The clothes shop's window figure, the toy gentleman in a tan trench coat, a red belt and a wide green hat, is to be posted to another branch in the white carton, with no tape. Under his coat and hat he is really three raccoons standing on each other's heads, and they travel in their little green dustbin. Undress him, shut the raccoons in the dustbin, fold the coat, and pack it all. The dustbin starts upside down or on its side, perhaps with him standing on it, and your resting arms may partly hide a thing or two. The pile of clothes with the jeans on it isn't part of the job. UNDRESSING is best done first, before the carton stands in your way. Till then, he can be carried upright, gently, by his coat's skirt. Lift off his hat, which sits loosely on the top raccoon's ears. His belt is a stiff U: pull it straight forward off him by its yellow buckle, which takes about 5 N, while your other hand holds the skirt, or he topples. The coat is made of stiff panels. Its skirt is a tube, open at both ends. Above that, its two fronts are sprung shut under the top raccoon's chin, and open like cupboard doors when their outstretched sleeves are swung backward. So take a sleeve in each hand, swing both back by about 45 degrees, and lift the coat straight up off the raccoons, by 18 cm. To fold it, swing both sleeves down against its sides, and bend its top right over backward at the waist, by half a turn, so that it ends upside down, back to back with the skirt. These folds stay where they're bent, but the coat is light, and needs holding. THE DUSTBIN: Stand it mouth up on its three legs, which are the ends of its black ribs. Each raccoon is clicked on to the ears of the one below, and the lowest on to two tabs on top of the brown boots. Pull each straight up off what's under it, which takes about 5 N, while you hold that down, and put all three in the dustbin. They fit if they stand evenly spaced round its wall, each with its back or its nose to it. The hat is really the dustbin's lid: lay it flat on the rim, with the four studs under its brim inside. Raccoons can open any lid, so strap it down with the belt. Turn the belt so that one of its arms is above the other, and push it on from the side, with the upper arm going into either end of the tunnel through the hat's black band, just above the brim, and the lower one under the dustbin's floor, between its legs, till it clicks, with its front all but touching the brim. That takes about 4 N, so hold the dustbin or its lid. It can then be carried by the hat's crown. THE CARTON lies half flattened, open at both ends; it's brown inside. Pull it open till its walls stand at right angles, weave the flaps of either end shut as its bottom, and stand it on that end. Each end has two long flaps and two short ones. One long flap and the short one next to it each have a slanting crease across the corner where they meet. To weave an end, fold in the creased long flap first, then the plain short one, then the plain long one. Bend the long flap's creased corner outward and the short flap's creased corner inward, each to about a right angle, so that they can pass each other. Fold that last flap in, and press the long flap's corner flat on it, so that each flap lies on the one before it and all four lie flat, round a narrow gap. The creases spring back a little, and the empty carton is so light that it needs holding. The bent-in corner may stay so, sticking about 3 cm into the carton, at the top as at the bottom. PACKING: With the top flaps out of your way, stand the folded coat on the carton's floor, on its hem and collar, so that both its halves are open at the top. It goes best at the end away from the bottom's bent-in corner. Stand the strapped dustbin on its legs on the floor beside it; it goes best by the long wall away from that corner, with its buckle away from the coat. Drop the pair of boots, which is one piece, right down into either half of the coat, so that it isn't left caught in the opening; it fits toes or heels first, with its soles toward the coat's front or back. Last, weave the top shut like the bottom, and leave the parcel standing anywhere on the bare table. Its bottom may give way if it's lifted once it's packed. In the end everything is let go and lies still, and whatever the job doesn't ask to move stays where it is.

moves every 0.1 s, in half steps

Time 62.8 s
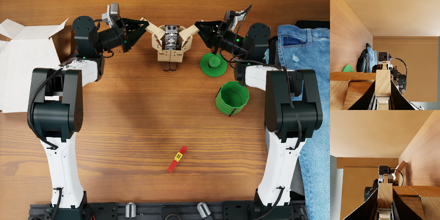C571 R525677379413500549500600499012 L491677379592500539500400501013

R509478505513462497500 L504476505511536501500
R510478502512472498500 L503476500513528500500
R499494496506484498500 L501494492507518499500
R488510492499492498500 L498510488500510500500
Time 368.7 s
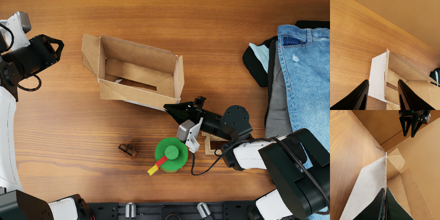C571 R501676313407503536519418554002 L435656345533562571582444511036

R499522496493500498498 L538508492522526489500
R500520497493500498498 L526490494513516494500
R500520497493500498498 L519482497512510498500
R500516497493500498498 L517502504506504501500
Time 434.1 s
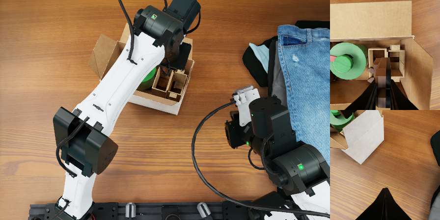C571 R544667305479574564595500532000 L505671343510596526595499468016

L497530500508496501500
L498516501510496499500
L500504503510496499500
L501498504510496499500
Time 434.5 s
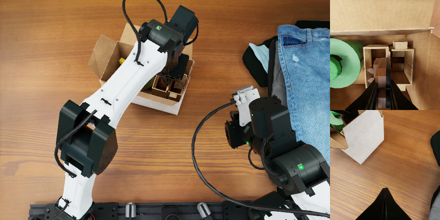C571 R544667305479574564595500532000 L505683342508597523595500468016

L498490504509498498500
L496486501504498499500
L497478503
L497476505506498498500
L497476505506498498500
L497476505506498498500
L497476505506498498500
L497476505506498498500
L497476505507498499500
L497476505507498499500
L498476504507498499500
L498478504506498498500
L498476504506498498500
L498478504506500498500
L498478504507498499500
L496468508510498497500
L496460511513498494500
L492456512513498494500
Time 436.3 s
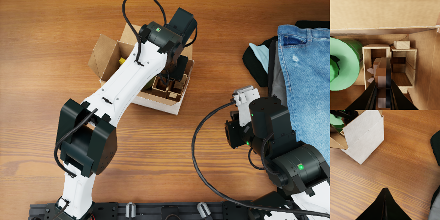C571 R544667305479574564595500532000 L504684342508597522595500469016

L487452513515498493500
L489456512513500494500
L491462508512502495500
L495482504507502499500
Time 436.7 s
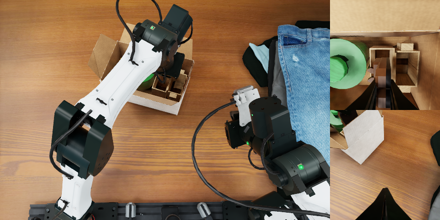C571 R544667305479574564595500532000 L502682343508597524595499470016

L497500500501502502500
hold
L498494501
L498494501
L498494501
L498494501
L498494501
L500494503
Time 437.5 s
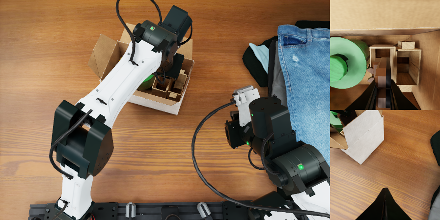C571 R544667305479574564595500532000 L502683343508597523595500469016

L500492503
L500492503
L500492503
L500492503
L500492503
L501492504
L504492505506500498500
L508492509507500496500
L509494505507500496500
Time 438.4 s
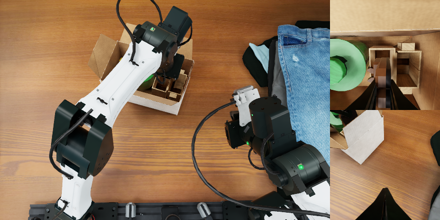C571 R544667305479574564595500532000 L502684344509597524595499469016

L511494501506500498500
L513498494
L519500492
L522506492
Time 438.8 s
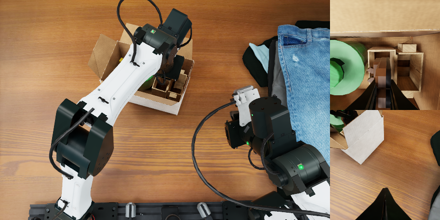C571 R544667305479574564595500532000 L502686344509597524595499469016

L520508493
L518502493
L515498493
L502494499503498500500
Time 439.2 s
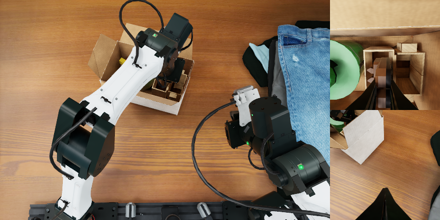C571 R544667305479574564595500532000 L503689343509597524595499469016

L491490502500498500500
L493490501
L497488500
L500488503
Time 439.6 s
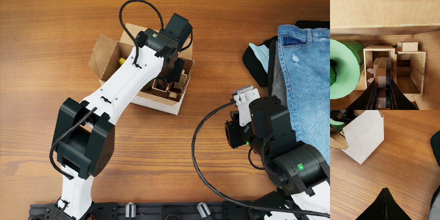C571 R544667305479574564595500532000 L503689343508597523595499469016

L500488503
L501488502
L501488502
L501488502
L501488502
L500488503
L501488502
L503488503
L503488503
L503488503
L505488506506500498500
L509490508506500498500
L511498507506500498500
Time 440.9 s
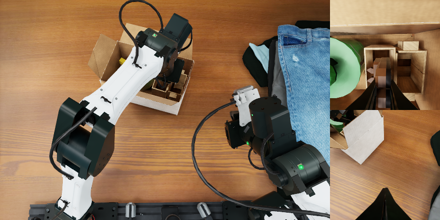C571 R544667305479574564595500532000 L503689343508597523595500469016

L515504506506500498500
L516512500
L515522493
L512522490
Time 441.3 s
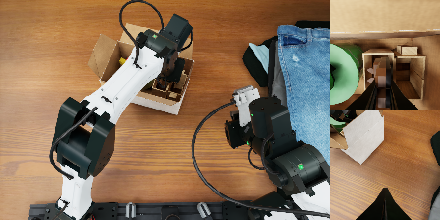C571 R544667305479574564595500532000 L503690344509596525595499469016

L511518491
L502514493
L491514495497498503500
L492510494497498503514
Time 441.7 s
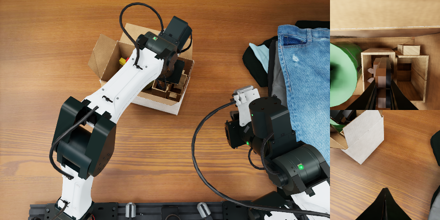C571 R544667305479574564595500532000 L503692344509596525595499469019

L499506496498500501514
L499506496498500501509
L501506494
L499506496
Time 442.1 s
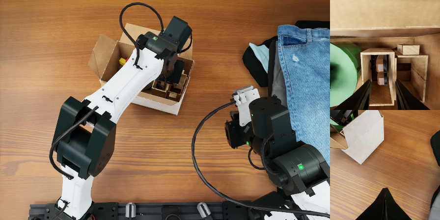C571 R544667305479574564595500532000 L503692344509596525595499469030

L501506494
L505488503504500499500
L512468514507500496500
L510440512509500495500
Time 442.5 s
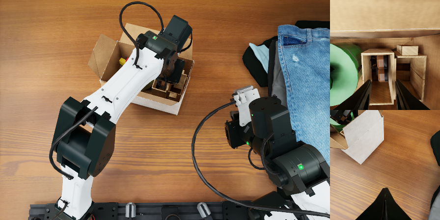C571 R544667305479574564595500532000 L504689344510596526595499469030

L508416509510500494500
L504410502506500498500
L504406502503500500500
L501400504
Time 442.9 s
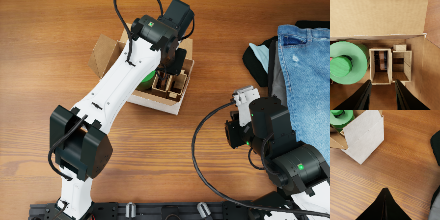C571 R544667305479574564595500532000 L503672343511595528595498469030

L499404508503500497500
L473424512507502489500
L452444517512506480500
R484494500503502500500 L413460518515512472507
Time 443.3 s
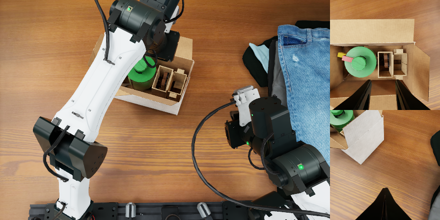C571 R544667305479574564595500532000 L499658345516593533595495469030

R467486501505504503500 L395450515523518465507
R431478498506506508500 L382464512516524466506
R405470496508514509500 L384490514508530470500
R389474491506520510500 L392544520493532470500
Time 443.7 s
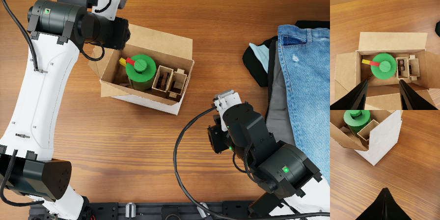C571 R530667302475574563593500537000 L472647350534583545592481466039

R386480491505528512500 L400580527485532466500
R391490500505532512500 L411590530473530458500
R390492511506534510500 L418600532462526454500
R391498529507532512500 L438590539466520453500
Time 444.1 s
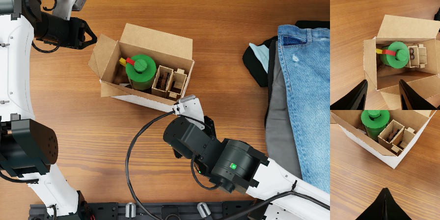C571 R510669300479575563595501531000 L452659353551582527585458467039

R387504540509530511500 L453576537474516454500
R393506543508528509500 L481550527486512465500
R391508541506524508500 L498536523497510474500
R418502532506518508500 L513532510496508483500
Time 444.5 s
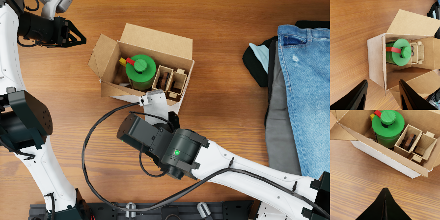C571 R494674305485575564598502521000 L445665356562576519577445469039

R440498522507514505500 L516538500490506485500
R478506508504510499500 L513542500488504489500
R499518498503508495500 L511542501488502489500
R507516496502506493500 L510542499488502489500
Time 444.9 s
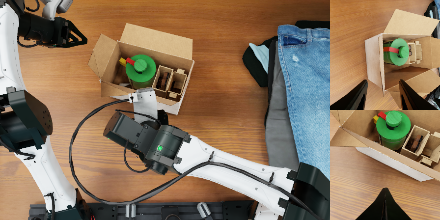C571 R488676308487575565599503517000 L446665355564574518575443467039

R507514496502504493500 L510540499487502490500
R505514496502504493500 L508536501489502491500
R505514496502504493500 L508536501489502491500
R505514496502504493500 L508536501489502491500
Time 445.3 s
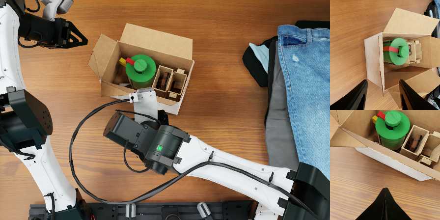C571 R488676308487575565599503516000 L446666355564574518575443467039

R505512496502502493500 L508536501489502491500
R505512496502502493500 L508536501489502491500
R503510497503502495500 L508536501489502491500
R503508497 L507534502491502492500
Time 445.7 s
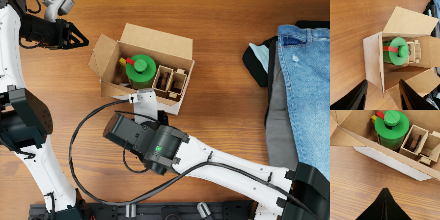C571 R488676308488575566599502516000 L447668355566573516574440468039

R505510496 L504526502492500494500
R503510497 L503512500
R503510497
R503510497
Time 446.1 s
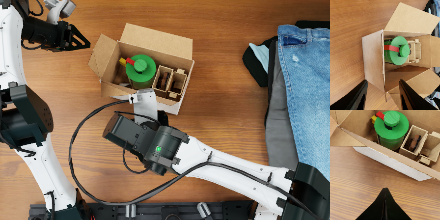C571 R488676308488574566599502516000 L447670355568572514573438470039

R503510497
R502510496
R503510497
R503506497
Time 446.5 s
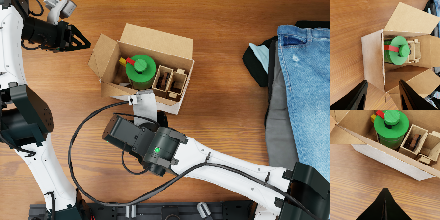C571 R489677307489574566599500516000 L448670355568572514572438470039

R504504499
R502504499
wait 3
L514496504501500504500
L528492505504502507500
L538508508501500510500
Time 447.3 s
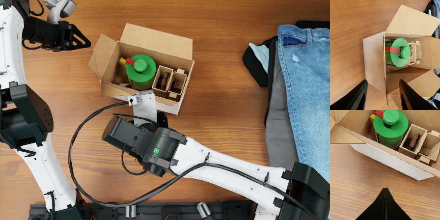C571 R489677307490574566599500515000 L447670356568572515573438470039

L546522506496498511500
L545520501496498511500
L541508499499496508500
L528492500504496507500
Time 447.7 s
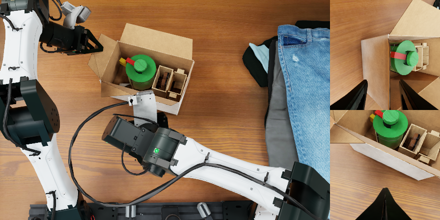C571 R489678307490574566599500515000 L454680358566574512574439472039

L523480496504496507500
L515468496506498508500
L510464497508500506500
L503472497507500502494
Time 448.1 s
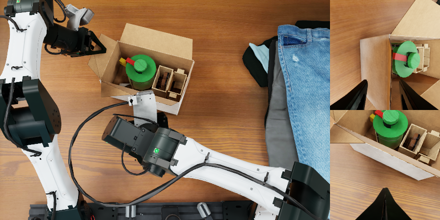C571 R489678307490574566599500515000 L456682358566574512574438474038

L495480497503500497494
R502496512 L497480497504500499488
R501490523500500503500 L502480499504500499488
R492482538501500507500 L500480497504500499488
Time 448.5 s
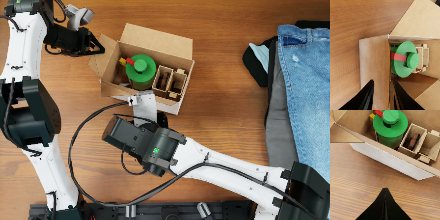C571 R489678307490574566599499515000 L456682358566574512574438474023

R481472549500498513500 L500480497504500499488
R483474564499498511500 L499482496503500500489
R485472572501496510500 L497482497504500502492
R492474575499496508500 L497482497504500502494
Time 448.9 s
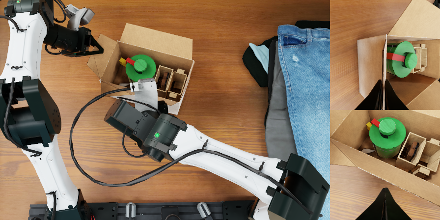C571 R489678316490574567599502512000 L457681357568573512573436474004

R499474574499494506500 L496484498505500503495
R505474574495494504500 L495484497504500505500
R510474575494492502500 L493486498504500505500
R510478575494492502500 L493486498504500505500
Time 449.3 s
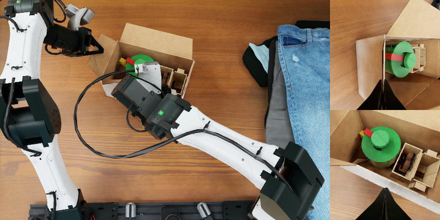C571 R492678326491577564599502512000 L457681357568572512572436474003

R512484573494492502500 L493486498504500505504
R507494570495494504500 L493486498502500506500
R504502567497494505500 L493486498502500506500
R507532543494494502500 L492486499505500506500
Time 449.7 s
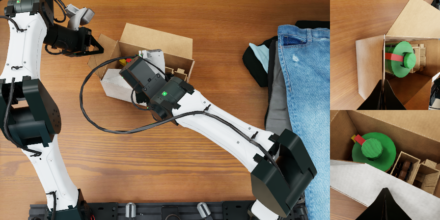C571 R494680334491579560599502513000 L457681357568572512572436474003

R513556525492494499500 L493486501505500506500
R513550513493494498500 L492486499505500506500
R511546504492496496500 L493486498502500506500
R507532496493498495500 L493486498502500506500
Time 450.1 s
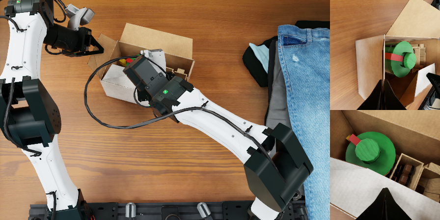C571 R494685337490579560599502513000 L457681357568572512572436474003

R505526491494498492500 L492486499505500506500
R503506485496494495500 L493486501505500506500
R504486483499490498500 L493486498505500506500
R507462465502480499500 L493486498502500506500
R510438450503472500500 L493486498502500506500
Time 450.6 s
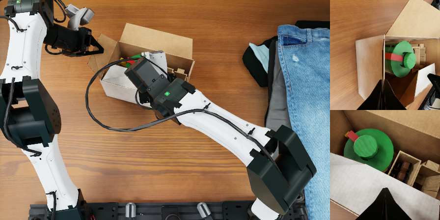C571 R495685335490579560599501514000 L457681357568572512572436474003

R514416436509462505500 L492486499505500506500
R516400432516456513500 L493486501505500506500
R539412425519452513500 L493486498504500507500
R556432424519450510500 L493486498502500506500
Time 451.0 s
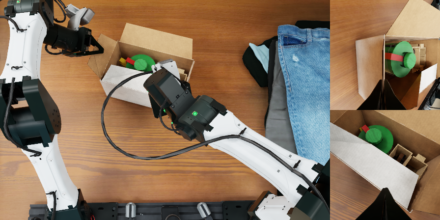C571 R501675325479576562595501530000 L457681357568572512572436474003

R571456433516446507500 L493486498502500506500
R577468446515442506500 L493486501505500506500
R585480468513438503500 L493486501505500506500
R588488481513434500500 L492486499505500506500
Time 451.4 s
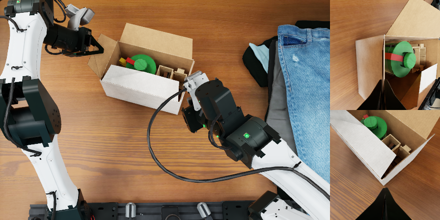C571 R520672316465572560586500550000 L457681357568572512572436474003

R570484515514432501500 L493486498502500506500
R548480538515430503500 L493486498502500506500
R515482565517436504500 L492486499505500506500
R495476588519442507500 L493486501505500506500
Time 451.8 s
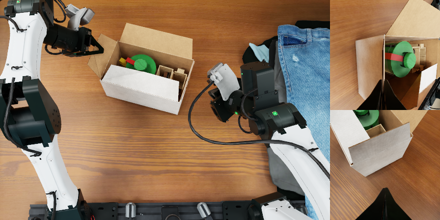C571 R533676324455574550574499568000 L457681357568572512572436474003

R483464577522452510500 L492486499505500506500
R484458563522462510500 L493486498502500506500
R482474523514474507500 L493486498502500506500
R482494497503484503500 L492486499505500506500
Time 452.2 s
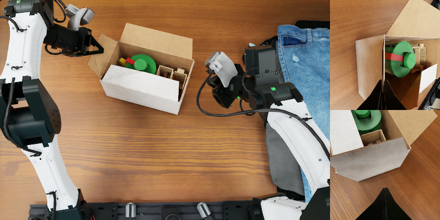C571 R532678332448573545564499577000 L457681357568572512572436474003

R485492492503488503500 L493486501505500506500
R491490495504492505500 L493486498504500507500
R489488496504492505500 L493486498502500506500
R489488496504492505500 L493486498502500506500
R489488496504492505500 L493486501505500506500
R490488498504492505500 L493486501505500506500
R490488498504492505500 L492486499505500506500
R490488498504492505500 L493486498502500506500
R490488498504492505500 L493486498502500506500
R490488498504492505500 L492486499505500506500
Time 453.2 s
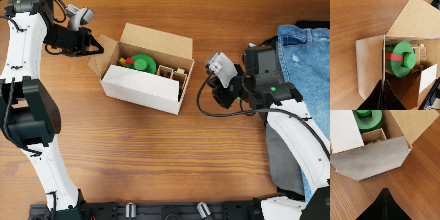C571 R532679331448573544563498577000 L457681357568572512572436474003

R490488498504492505500 L493486501505500506500
R490488498502494506500 L492486499502500506500
R493490498501496504500 L493486498502500506500
R494490499 L493486501505500506500
